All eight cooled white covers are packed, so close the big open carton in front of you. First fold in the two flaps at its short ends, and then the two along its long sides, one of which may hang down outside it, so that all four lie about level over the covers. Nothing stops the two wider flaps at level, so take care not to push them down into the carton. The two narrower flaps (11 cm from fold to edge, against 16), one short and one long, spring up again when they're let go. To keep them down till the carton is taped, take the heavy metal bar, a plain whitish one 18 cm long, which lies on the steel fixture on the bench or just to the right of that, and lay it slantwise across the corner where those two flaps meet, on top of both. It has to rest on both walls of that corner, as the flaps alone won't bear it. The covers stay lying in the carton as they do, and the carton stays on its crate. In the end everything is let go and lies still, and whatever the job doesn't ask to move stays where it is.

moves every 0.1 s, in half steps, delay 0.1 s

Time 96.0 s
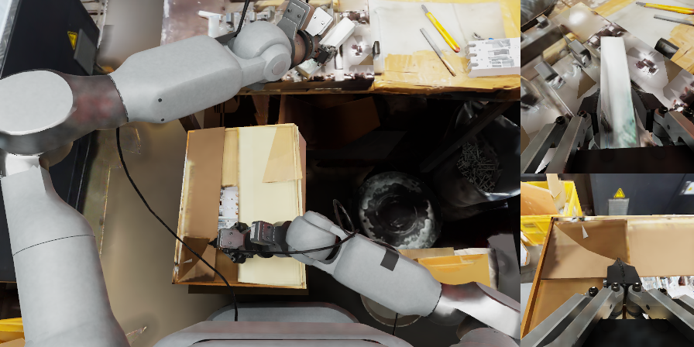C573 R453739275425566506508500600000e592691230 L526691382547572551574499433034e417609297

L465468472504510498490
L463472462504514498490e448466471
L453474458504516498490e440464463
L468474482505508498490
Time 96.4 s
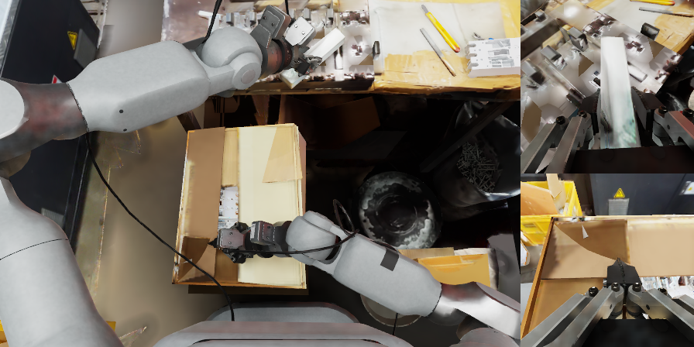C573 R453739275425566506508500600000e592691230 L518689373552572546567498426034e406605292

L471474480505508498490
L467472466505514498490
L451474459504516498490
L469476481504510498490
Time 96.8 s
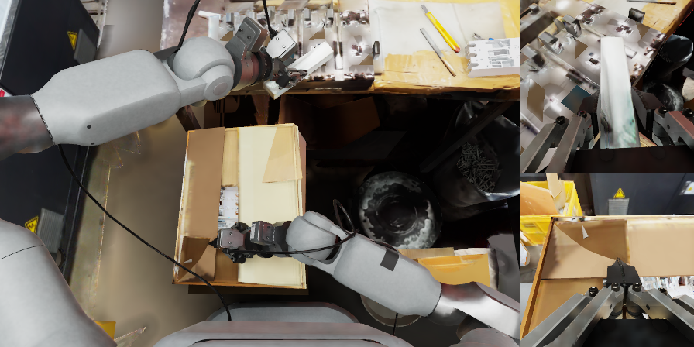C573 R453739275425566506508500600000e592691230 L510688365555572541561499421034e396602286

L474476481505510496490
L465478470505516496490
L447482460504516498490e453480453
L447488465504516498490e455482454
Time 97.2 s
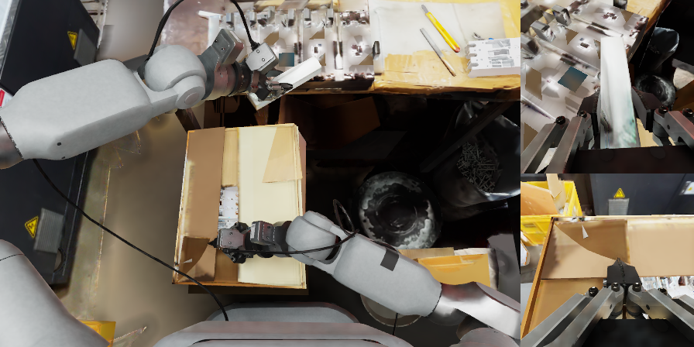C573 R453739275425566506508500600000e592691230 L502689357560572535552498415034e388601279

L451490465505520498490
L446496467504520498490
L467492486503510497490
L470490487505510496490
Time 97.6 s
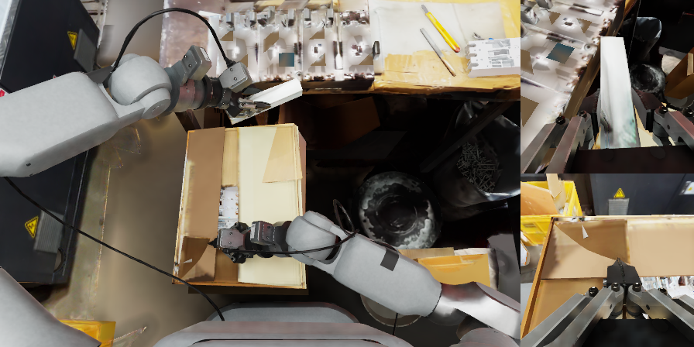C573 R453739275425566506508500600000e592691230 L491691348563572527541498409034e380600271

L462492473505518496490
L445502465502518499490
L466494489504510498490
L469490490505510496490e479510472
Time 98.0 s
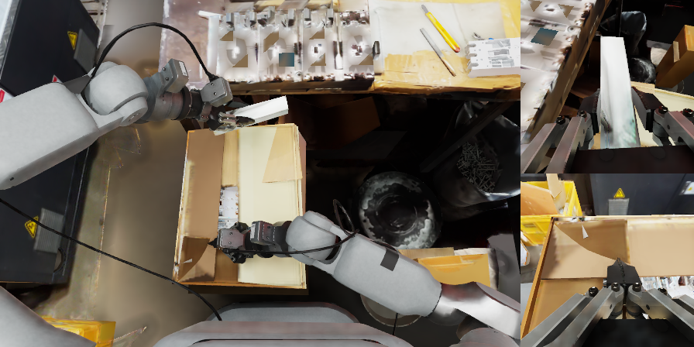C573 R453739275425566506508500600000e592691230 L483694340566572519530498405034e375601265

L459492477505516496490e474514466
L444502468503518497490
L467496486504510498490
L467498486502510499490
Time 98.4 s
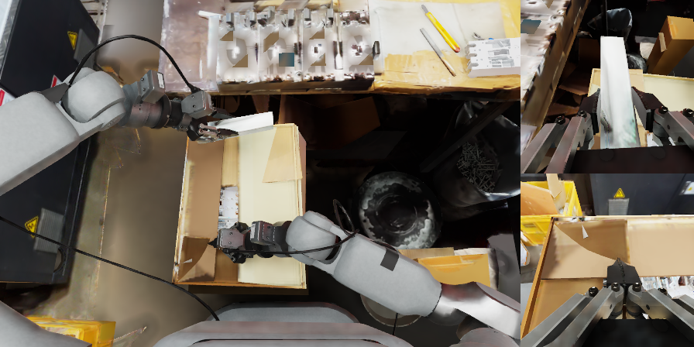C573 R453739275425566506508500600000e592691230 L474695334569571512519498402034e371603259

L461496476504518498490
L444504468504520498490
L465498490504510498490
L466496489503510497490
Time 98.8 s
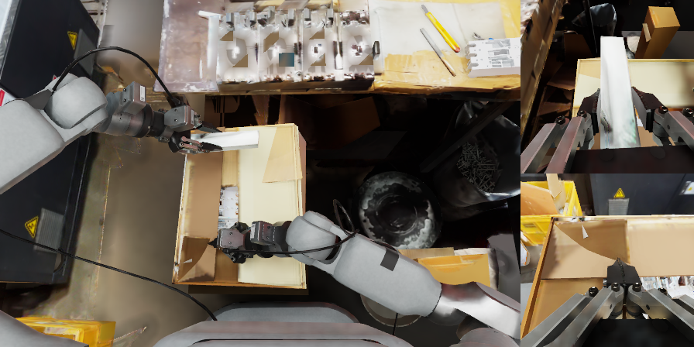C573 R453739275425566506508500600000e592691230 L466698326570572504507498400034e368604255

L459496477503516497490
L441506467502518499490e482518471
L466500487504510498490e488514479
L470496487503510497490
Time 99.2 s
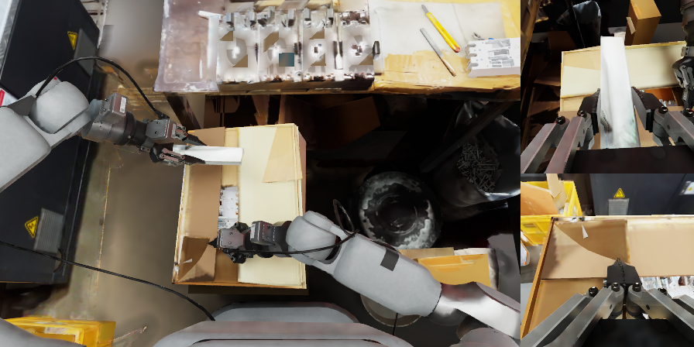C573 R453739275425566506508500600000e592691230 L457701319570572496496498400034e366606251

L461498476503516497490
L443508466502518499490
L465504485502510499490
L468502483503510497490
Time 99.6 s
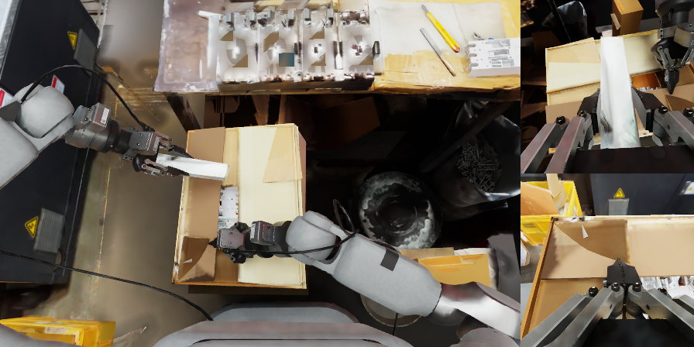C573 R453739275425566506508500600000e592691230 L448703313569571488485498401034e365607248

L459504472503518497490
L443512462502520499490
L467506484502510499490
L475506478502510499490
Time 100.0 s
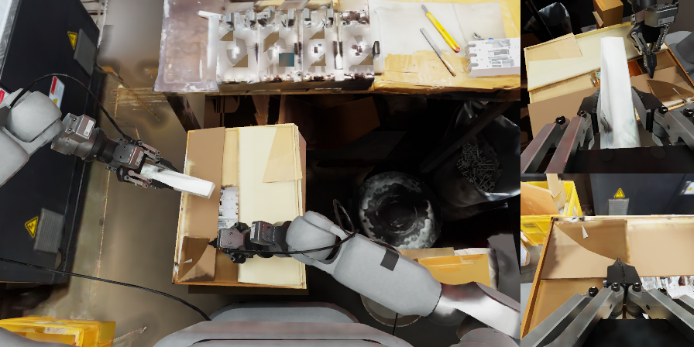C573 R453739275425566506508500600000e592691230 L440705306568571480473499404034e364608246

L475512459502520499490
L470516452499520498490
L489520452501520497490
L505524447502522499490
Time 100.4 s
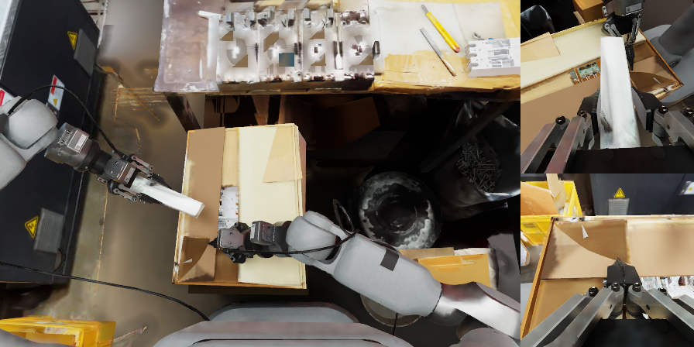C573 R453739275425566506508500600000e592691230 L434709297564571471461499408034e363609245

L515524436501524497490
L519524435501526497490
L517524435501526497490
L519526435499526498490
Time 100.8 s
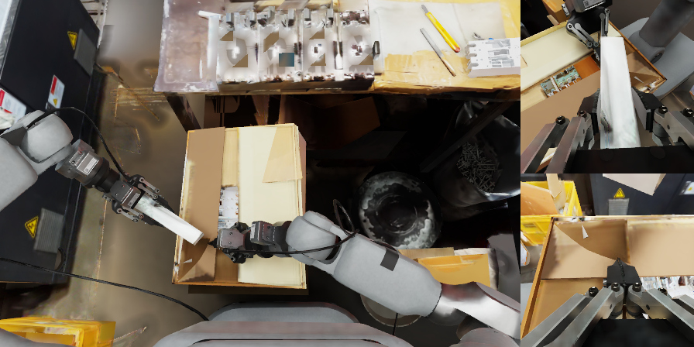C573 R453739275425566506508500600000e592691230 L435715284558571461445499416034e363610245

L516514462499514498490
L515512460499514498490e500512500
L515520450501520497490e500516500
L518524433500526496490
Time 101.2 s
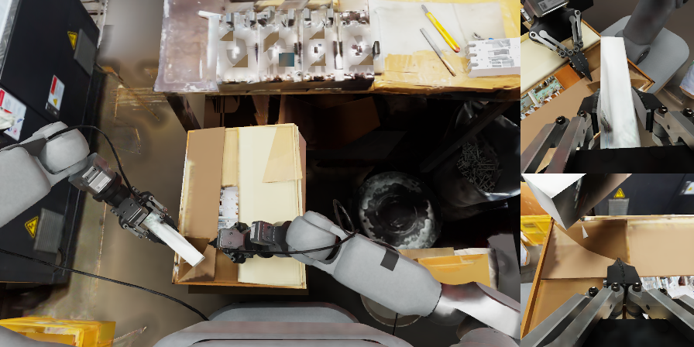C573 R453739275425566506508500600000e592691230 L437720274552572454435498424034e364612246

L518512461500514496490
L522518470501510497490
L523530468501510497490
L525532458499512498490
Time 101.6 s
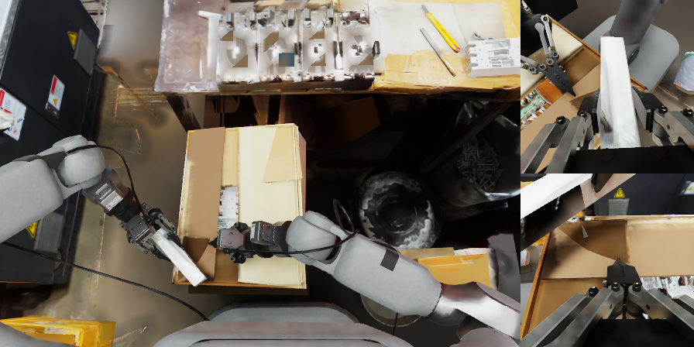C573 R453739275425566506508500600000e592691230 L439725266547572449427499432034e364614248

L517516475499508498490
L517514488
L517518494
L515520493e502522505
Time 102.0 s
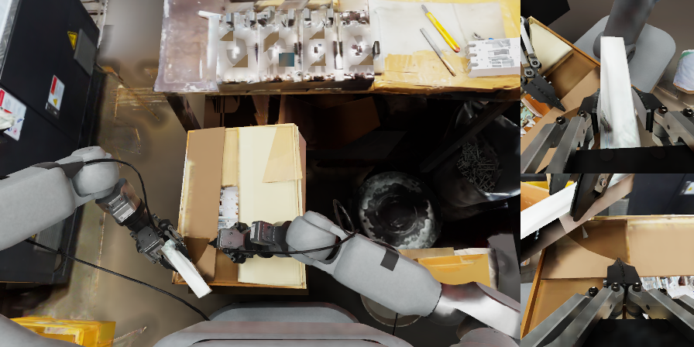C573 R453739275425566506508500600000e592691230 L442730261545571446424499435034e365616251

L511518495e500522500
L513512499
L512508501
L508508503
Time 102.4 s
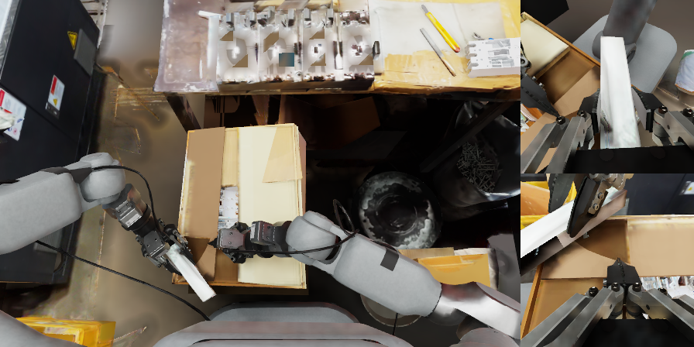C573 R453739275425566506508500600000e592691230 L444734259545571446424499435034e366619251

L506510504
L506510504
L506508504
L504502505
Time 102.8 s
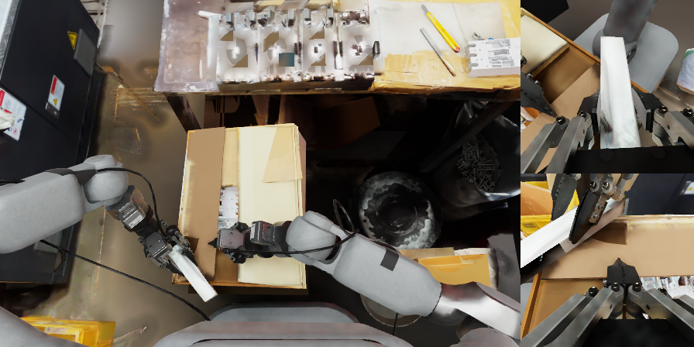C573 R453739275425566506508500600000e592691230 L444737259545571446424499435034e366620253

R498496501 L504498505e498510495
R497496499 L504498505e498508495
L504498505
L504498505
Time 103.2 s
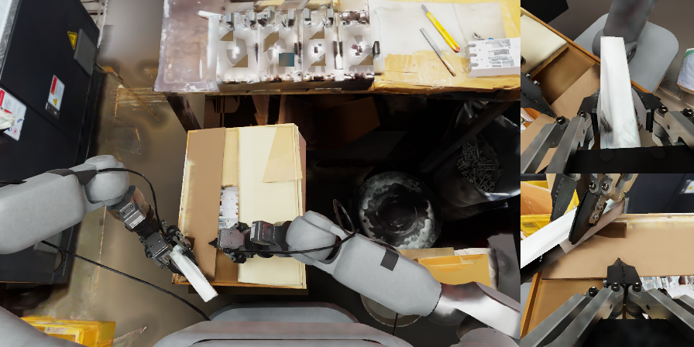C573 R453739275425566506508501600000e592691230 L444737259545571446424499435034e366621252

L502496505
L502496505
L502498504
hold
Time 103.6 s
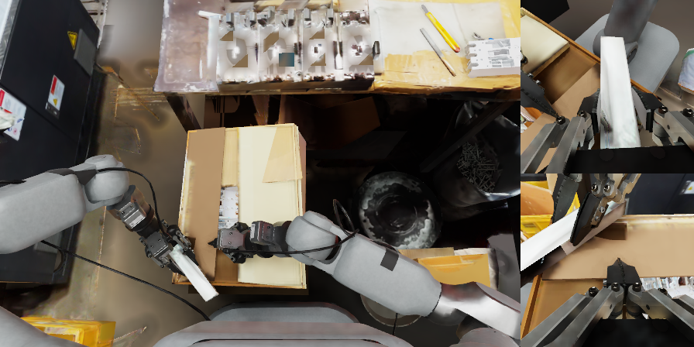C573 R453739274425566506508500600000e592691230 L445737259545571446424500435034e366621252

hold
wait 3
L500500500498500501521
L500500500498500501521
L500502500500500500519
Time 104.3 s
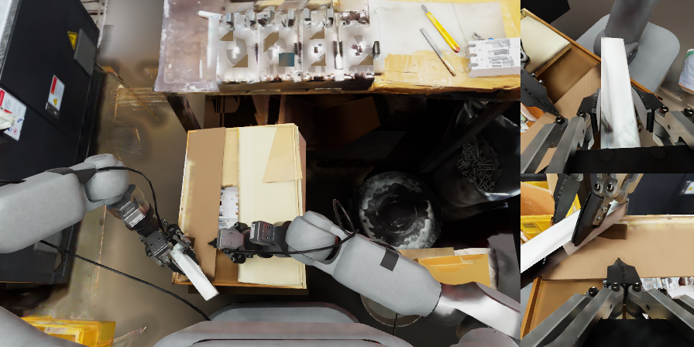C573 R453739274425566506508500600000e592691230 L445736260546571446424500435042e366621252

L495504498501500502507
L497502497
hold
hold
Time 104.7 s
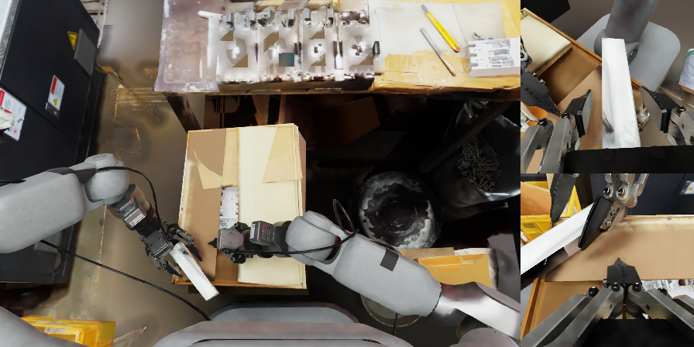C573 R453739274425566506508500600000e592691230 L445736260546571446424500435054e366621252

hold
R510476502 L486482513
R520454504 L475464527
R535432510 L466450546
R550428513 L463444554
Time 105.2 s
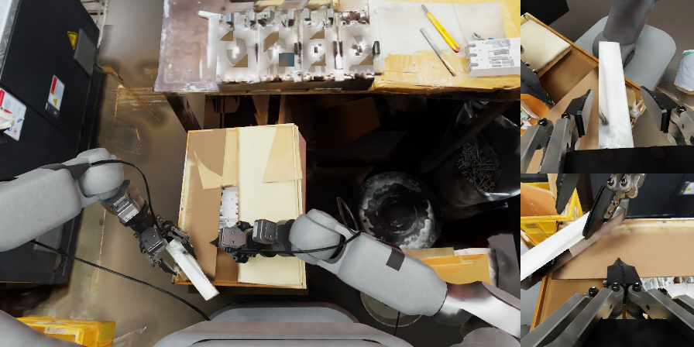C573 R456733275425566505508501600000e595689231 L442732261545570445423499436055e366619251

R561424514e559454515 L459436560
R563424513e571438525 L456432563
R538452511 L472458545
R511482506 L488488523
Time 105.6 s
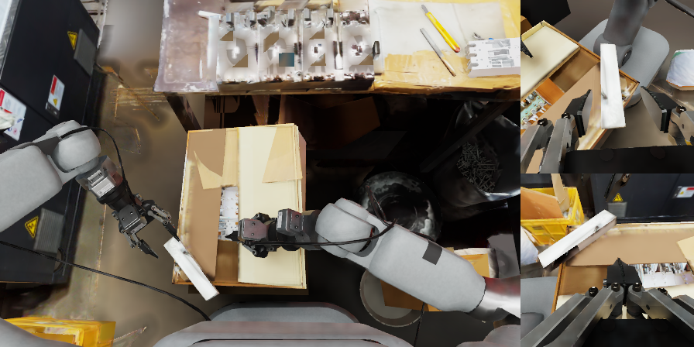C573 R467720277425566506508501600000e605681233 L434720271545570445423499436055e365615249

hold
hold
hold
hold
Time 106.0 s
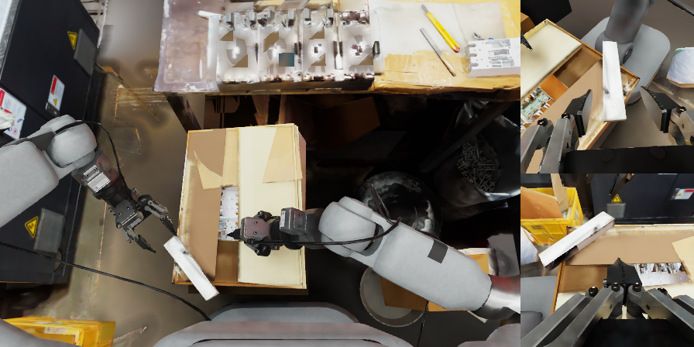C573 R467719277425566506508500600000e607680234 L433719273545571446424499435055e364615249

hold
hold
hold
hold
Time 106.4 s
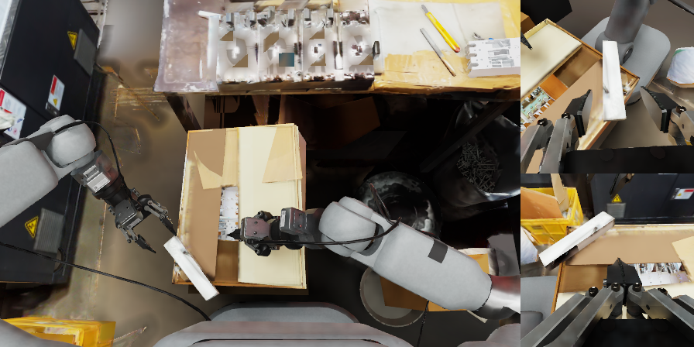C573 R467719277425566506508500600000e607679234 L433719273545571446424499435055e364615249

hold
hold
hold
hold
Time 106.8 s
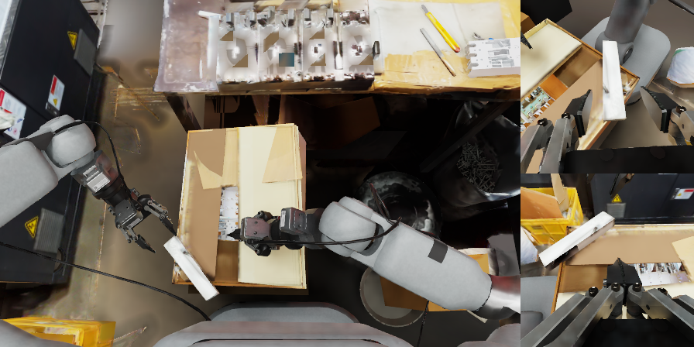C573 R467719277425566506508500600000e607679234 L433719273545571446424499435055e364615248

done
